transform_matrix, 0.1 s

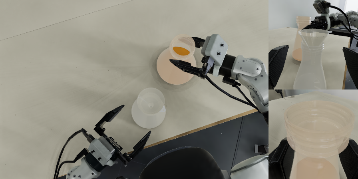R 313 -146 132, 69 69 -21, 71 -71 -2, 51. L 198 14 136, 37 -92 16, -93 -37 1, 78. Camera 93 55 933, 21 -9 -97, -37 -93 0
right matrix: 0.160 0.706 0.690 0.313 0.134 -0.708 0.693 -0.146 0.978 -0.019 -0.208 0.132; gripper: 0.051
left matrix: -0.050 -0.930 0.365 0.198 0.148 -0.369 -0.918 0.014 0.988 0.008 0.156 0.136; gripper: 0.078

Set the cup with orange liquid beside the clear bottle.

right matrix: 0.136 0.738 0.661 0.312 0.131 -0.675 0.726 -0.129 0.982 -0.012 -0.188 0.132; gripper: 0.049
left matrix: -0.050 -0.930 0.365 0.198 0.148 -0.368 -0.918 0.014 0.988 0.008 0.156 0.136; gripper: 0.080
